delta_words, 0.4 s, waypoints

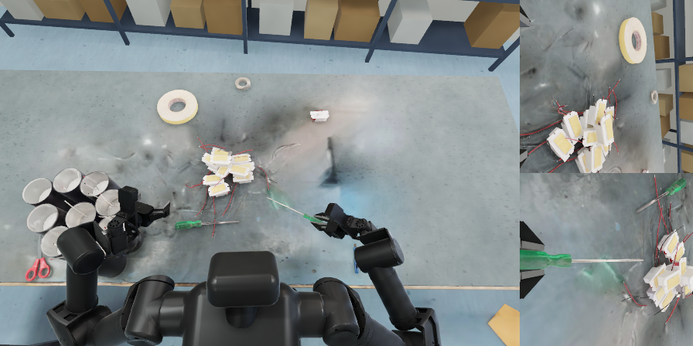R 228 1034 293, -59 73 36, 47 -5 88, 20. L -351 932 344, 25 58 77, 96 -2 -29, 107. Camera 1132, 1 90 43, 100 -1 0

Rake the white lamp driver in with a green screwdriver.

R right 53 up 58 away 70 tipaway 12 cw 3 tipright 15 close 20
